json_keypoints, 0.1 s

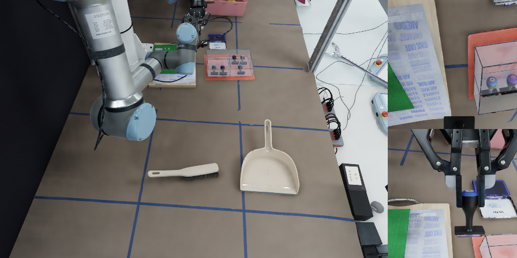R 368 -40 141, 8 68 -73, 99 -1 10, 29. L 376 42 165, 7 -69 -72, 99 0 11, 23. Camera 417 -1132 1000, -3 57 -82, 100 6 1
{"right": {"points": [357.9, -121.0, 228.8, 343.4, -39.5, 138.5, 392.4, -40.0, 143.5]}, "left": {"points": [367.3, 125.3, 251.0, 397.5, 41.9, 167.3, 355.0, 42.1, 162.7]}}

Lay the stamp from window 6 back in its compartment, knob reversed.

{"right": {"points": [403.4, -134.0, 247.7, 391.4, -44.9, 164.3, 440.3, -45.7, 171.2]}, "left": {"points": [406.6, 132.7, 253.3, 425.9, 40.4, 178.6, 406.1, 40.7, 175.7]}}
